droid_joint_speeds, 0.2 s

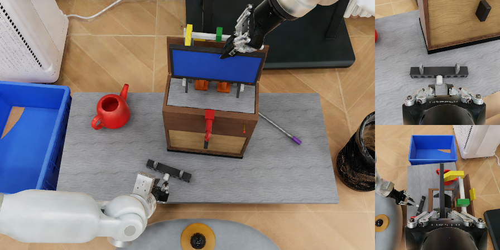R joints 75 64 -112 84 87 -23 -58, 521 -48 659, 7 49 -87, 99 -12 1, 10. L joints 2 -41 89 -118 -94 0 -53, 371 104 220, 53 -20 -82, -34 -94 1, 21. Camera 84 27 1233, 43 0 -90, 0 -100 0

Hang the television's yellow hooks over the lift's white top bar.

[-0.03, 0.03, -0.01, -0.08, -0.01, 0.02, -0.04, 1.00, 0.00, 0.00, 0.00, 0.00, 0.00, 0.00, 0.00, 0.78]
